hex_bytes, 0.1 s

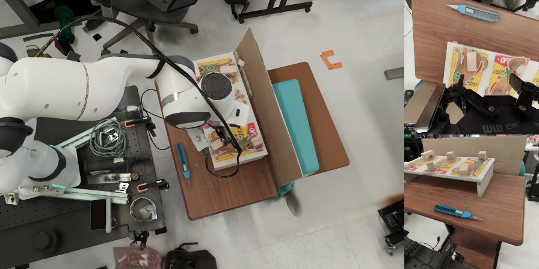R 57 964 330, 5 100 4, -48 -1 88, 88. Camera 1159, 1 95 30, 100 -1 0

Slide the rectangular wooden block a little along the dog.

8B48F673D8017917FF00F
